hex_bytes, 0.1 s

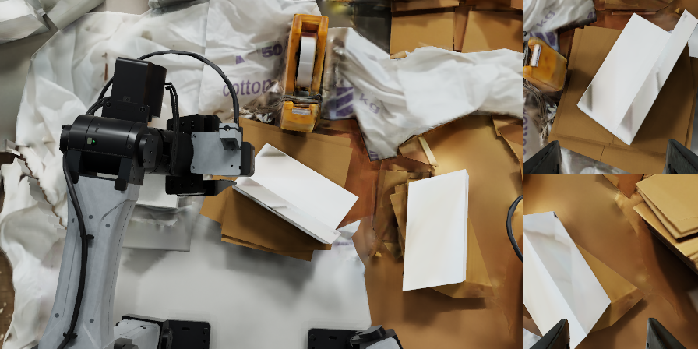R 411 703 -9, 18 92 35, 77 9 -64, 43. L -49 706 145, 62 78 7, 0 8 -100, 59. Camera 983, 0 98 17, 100 0 0

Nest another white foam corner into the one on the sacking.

8008008008008008008C07F280E88078B80D85E667
